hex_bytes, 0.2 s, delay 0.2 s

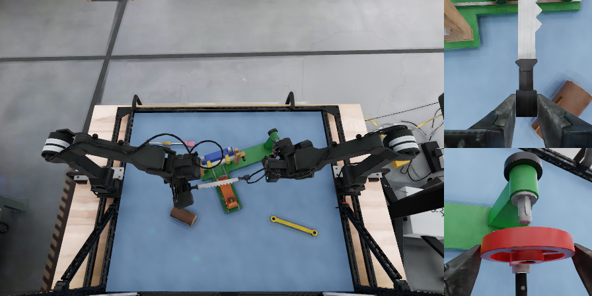R 221 924 415, -8 71 70, 92 -23 33, 72. L -134 917 270, 27 96 -6, 25 -13 -96, 16. Camera 1031, -1 91 42, 100 1 0

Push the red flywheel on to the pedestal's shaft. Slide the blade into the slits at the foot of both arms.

8008008008008008009ED8077E983A82E835800FFF
